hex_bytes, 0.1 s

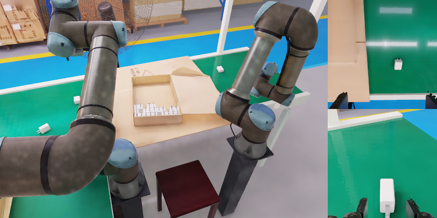R 577 845 1284, 7 60 80, 100 0 -9, 48. L -342 490 854, -18 88 44, -94 -2 -34, 88. Camera 906, 0 67 74, 100 -1 0

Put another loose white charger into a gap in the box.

7E980783E800800800737800800800800800800000
